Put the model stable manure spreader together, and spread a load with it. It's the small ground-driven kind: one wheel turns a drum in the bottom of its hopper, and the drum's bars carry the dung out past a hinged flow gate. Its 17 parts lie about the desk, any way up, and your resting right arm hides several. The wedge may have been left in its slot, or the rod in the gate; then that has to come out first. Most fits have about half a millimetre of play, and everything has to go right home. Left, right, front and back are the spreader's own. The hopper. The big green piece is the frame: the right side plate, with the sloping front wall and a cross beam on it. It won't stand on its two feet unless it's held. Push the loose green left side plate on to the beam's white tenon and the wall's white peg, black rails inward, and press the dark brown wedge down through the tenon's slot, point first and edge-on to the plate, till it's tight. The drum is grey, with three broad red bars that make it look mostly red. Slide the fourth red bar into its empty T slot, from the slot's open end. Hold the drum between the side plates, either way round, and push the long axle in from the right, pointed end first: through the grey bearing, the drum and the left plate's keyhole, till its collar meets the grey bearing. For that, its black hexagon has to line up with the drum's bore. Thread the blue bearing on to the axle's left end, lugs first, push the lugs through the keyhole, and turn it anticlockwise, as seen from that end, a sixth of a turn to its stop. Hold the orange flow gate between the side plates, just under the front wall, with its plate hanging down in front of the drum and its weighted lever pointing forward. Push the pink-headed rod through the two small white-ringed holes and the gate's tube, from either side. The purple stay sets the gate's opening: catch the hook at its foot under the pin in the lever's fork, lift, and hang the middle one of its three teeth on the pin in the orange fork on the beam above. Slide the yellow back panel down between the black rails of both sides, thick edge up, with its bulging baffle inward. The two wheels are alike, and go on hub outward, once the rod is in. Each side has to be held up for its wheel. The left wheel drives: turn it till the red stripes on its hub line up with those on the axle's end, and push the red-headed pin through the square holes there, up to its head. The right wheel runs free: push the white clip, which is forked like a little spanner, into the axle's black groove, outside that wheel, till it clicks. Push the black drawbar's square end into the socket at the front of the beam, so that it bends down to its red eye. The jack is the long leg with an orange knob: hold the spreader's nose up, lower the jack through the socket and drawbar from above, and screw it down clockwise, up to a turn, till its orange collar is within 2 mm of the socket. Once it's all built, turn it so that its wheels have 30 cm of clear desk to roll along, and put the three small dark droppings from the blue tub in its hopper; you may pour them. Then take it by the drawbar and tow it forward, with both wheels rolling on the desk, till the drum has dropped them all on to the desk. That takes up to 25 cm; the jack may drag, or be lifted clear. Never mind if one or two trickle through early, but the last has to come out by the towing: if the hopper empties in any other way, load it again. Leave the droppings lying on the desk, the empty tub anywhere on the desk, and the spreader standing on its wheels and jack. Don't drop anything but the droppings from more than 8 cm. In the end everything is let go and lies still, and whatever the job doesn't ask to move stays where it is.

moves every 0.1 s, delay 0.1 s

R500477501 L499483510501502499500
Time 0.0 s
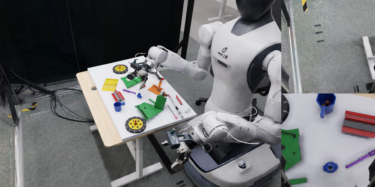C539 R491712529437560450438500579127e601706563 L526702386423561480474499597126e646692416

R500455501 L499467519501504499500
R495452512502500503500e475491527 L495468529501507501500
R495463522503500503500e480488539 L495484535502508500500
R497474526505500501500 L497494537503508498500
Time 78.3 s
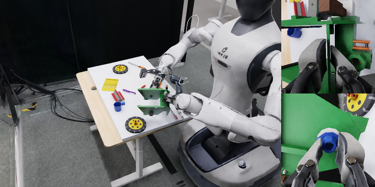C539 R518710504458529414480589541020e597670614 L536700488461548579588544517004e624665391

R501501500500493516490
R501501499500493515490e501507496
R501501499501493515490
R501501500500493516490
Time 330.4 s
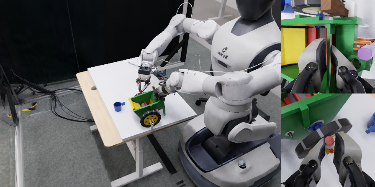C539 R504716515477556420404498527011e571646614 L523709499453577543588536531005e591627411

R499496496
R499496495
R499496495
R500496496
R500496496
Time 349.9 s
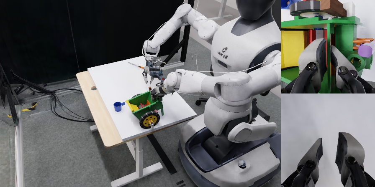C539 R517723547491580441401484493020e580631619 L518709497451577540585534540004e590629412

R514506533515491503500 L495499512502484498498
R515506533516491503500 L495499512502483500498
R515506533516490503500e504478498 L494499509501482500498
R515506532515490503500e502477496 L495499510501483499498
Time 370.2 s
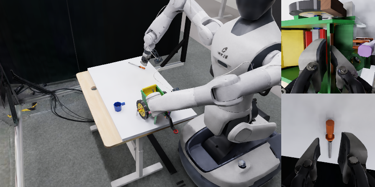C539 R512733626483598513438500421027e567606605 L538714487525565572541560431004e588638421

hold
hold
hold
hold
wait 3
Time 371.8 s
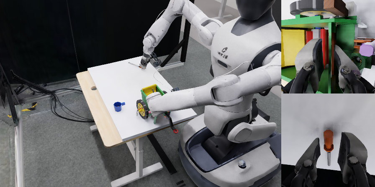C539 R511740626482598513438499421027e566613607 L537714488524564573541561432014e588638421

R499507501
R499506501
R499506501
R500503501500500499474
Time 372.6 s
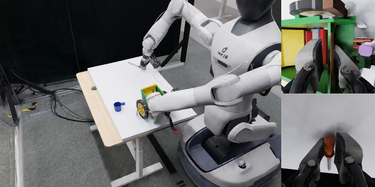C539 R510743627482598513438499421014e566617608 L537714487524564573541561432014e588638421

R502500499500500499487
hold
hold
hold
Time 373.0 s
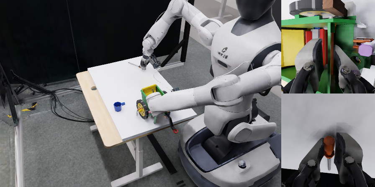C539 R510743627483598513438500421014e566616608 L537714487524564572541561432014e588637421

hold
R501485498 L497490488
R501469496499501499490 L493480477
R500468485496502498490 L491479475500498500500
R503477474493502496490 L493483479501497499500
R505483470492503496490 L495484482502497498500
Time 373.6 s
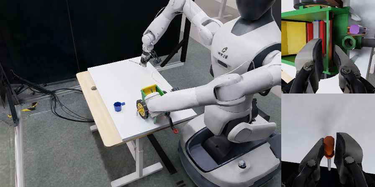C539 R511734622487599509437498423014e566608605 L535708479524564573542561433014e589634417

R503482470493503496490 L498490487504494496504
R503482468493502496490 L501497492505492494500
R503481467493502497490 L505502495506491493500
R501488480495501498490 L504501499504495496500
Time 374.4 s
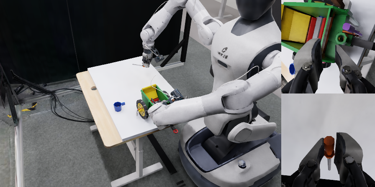C539 R517722599498600492431493428014e569599602 L536705473518551584562561450017e593636408

R502486482497501499490 L504501498504495496507
R506482476497501498490 L504500499506493494507
R506478470496501498490 L505502495506491493505
R503485481497501498490 L504501498504495495500
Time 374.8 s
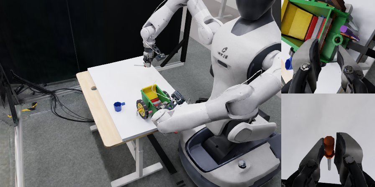C539 R519716590502599486429492430014e571595600 L538705471513545589570559460023e596639404

R503485481497501498490 L504501498504495495500
R505482476496502498490 L503500498506492494500
R506478470495501498490 L505502495506491493500
R503486482497501499490 L504502498504495496500
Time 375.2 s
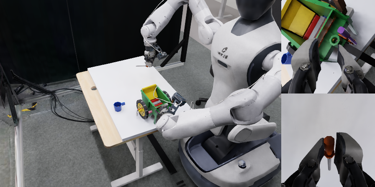C539 R522710580505598481427491433014e574591599 L539706469507538592578555471024e600641400

R503486482497501498490e506496501 L504501498504495496507
R506482476496502497490 L504500498506493494507
R506477469495502498490 L506502495506491493505
R503485482 L504502498504495496500
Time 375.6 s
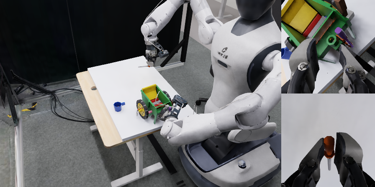C539 R524704571509597475424490435014e576589598 L541706468501531595584551482030e603643396

R503486482498501498490 L504501498504495496500
R507482476496502497490e502487487 L503500497506493494500
R507478470495502497490e503484483 L506502495506491493500
R505487484 L504502498504494496500
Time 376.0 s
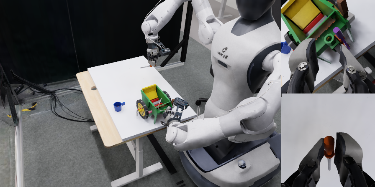C539 R527697561512595470422490438014e578585595 L542707466494525597589545494031e607645392

R505488483498501498490 L505500498504495496507
R507483476497503497490 L504499497506493494507
R507478471496502497490e504484480 L505502495506492493505
R503486483e501485478 L504502498504495495500
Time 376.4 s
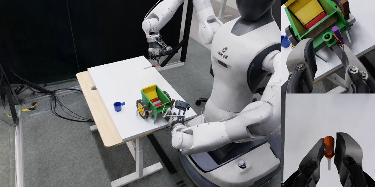C539 R530690552515592465420491441014e579582592 L543707464486519597592538505037e612647389

R504489484498502498490 L504501498504495495500
R508485476496504496490 L504500497506492494500
R508481471496503496490 L506502495506491493500
R504487482498501499490e503488480 L504501498504495496500
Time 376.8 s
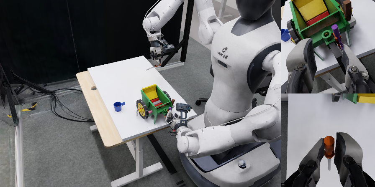C539 R533685543518589459417492445014e580577585 L545708462478514596594530517038e617649386

R504488481497502498490e503488478 L503500498504495496500
R508487476495505496490 L503500497506493495500
R509484471494505495490 L506503495506492493500
R505489482497502497490 L504502498504495496500
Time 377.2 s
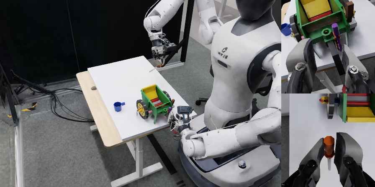C539 R535679532520585452414492450014e581573578 L546708461470510595594522528038e621651384

R504489481497502498490e503492481 L504501498504495496500e513507496
R507486473494505496490e504490477 L504500496506493494500
R509486470494505495490 L505501495507491493500
R506492482497503497490 L504501498504495496500
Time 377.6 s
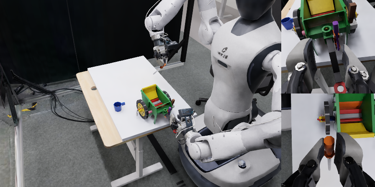C539 R538673522522580444410494456014e582571573 L547709459461506592592513538038e627653382

R506492481496503497490 L504501498504495496500
R507489473493505496490 L503500496505492494500
R509487468493505495490e504495483 L506502495506492493500
R506492481496503497490e503495484 L505501498504495496500
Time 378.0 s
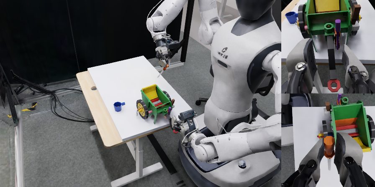C539 R541669512522574436407496463014e583569569 L548709457453504588588503547038e631653380

R506495481495503498490 L502501500
R506493472492506496490
R509492466491506495490
R509494465491505496490
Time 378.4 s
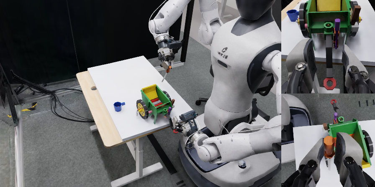C539 R543666501521565427405497470014e583568563 L549709456450503587587500550038e633654380

R508497465490505496490
R507498469491505497490
R503503470491504497490e482508501
R499506467490503498490e472513502
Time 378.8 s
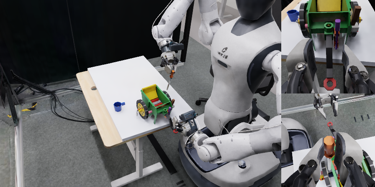C539 R545664485516552416402498480014e579569560 L549709456450503587587500550038e633654380

R499505476492502498490
R497507481494501499490
R493509481494501500490
R494509483494501500490
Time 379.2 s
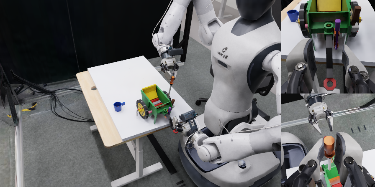C539 R543667476515543411402497482014e570574559 L549709456450503587587500550038e633654380

R496505489496501500490
R497507493
R497508495498500501490
R497508496e487510503
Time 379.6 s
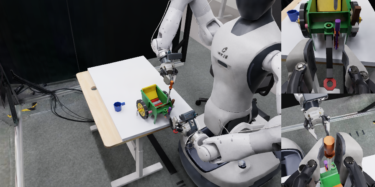C539 R542670473514539409401496483014e565577558 L549709456450503587587500550038e633654380

R497506496498500500490e489509504
R497505496
R498505496
R498505496499500500490
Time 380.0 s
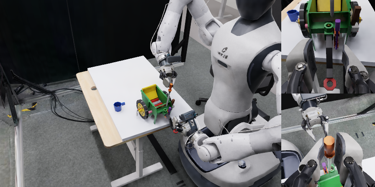C539 R542673472514538408402496483014e560580558 L549709456450503587587500550038e633654380

R497505497498501500490
R498503498
hold
R499498499
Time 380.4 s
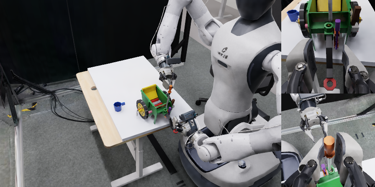C539 R541675471513536408401496484014e559582557 L549709456450503587587500550038e633654380

R498499500
R498499500
R499499500
hold
hold
R498499500
R498499500
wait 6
R499502500
R498505499501499500490
R498507500
R499508500
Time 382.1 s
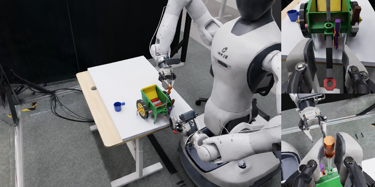C539 R540676471514537408401496483014e558583557 L549709456450503587587500550038e633654380

R500509500
R500509500
R500505500
R500504500
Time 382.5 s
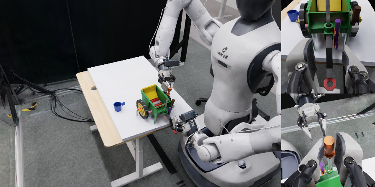C539 R540679471514537408402496483014e556584556 L549709456450503587587500550038e633654380

R500506500
R501506501
R500506501e495505504
R500506501
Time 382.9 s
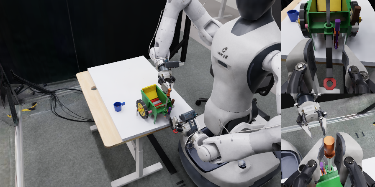C539 R540680471514537408402496483014e555586556 L549709456450503587587500550038e633654380

R500505500
R500503499
hold
hold
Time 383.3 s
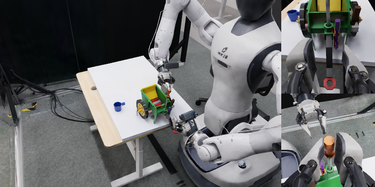C539 R540682471514537408401496483014e553587557 L549709456450503587587500550038e633654380

hold
R501505500
R500509501
R500507501
R500506501
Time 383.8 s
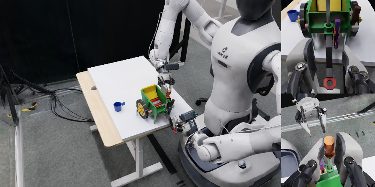C539 R540684471514537408402496483014e552588556 L549709456450503587587500550038e633654380

R500506501
R500507501
R499507501
R499507501
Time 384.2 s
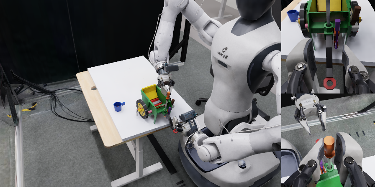C539 R540686472514537408402496483014e551590556 L549709456450503587587500550038e633654380

R500507501
R500505501
R500502501
hold
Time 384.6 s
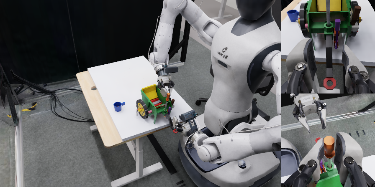C539 R540688472514537408402496483014e549592555 L549709456450503587587500550038e633654380

hold
hold
R499510501 L502511496498500499500
R499519502 L504522491496500497500
R499524503 L506529489494501496500
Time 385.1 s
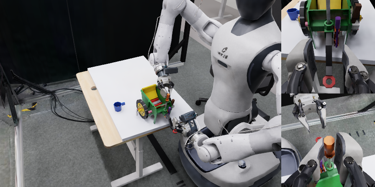C539 R539691472514537408402495483014e548594555 L550712455450505587587500550038e633654380

R499524503 L506529489494501496500
R499515502 L504518494497500498500
R500513501e493513505 L504516494497500498500
R500514501e493514505 L504517494496500498500
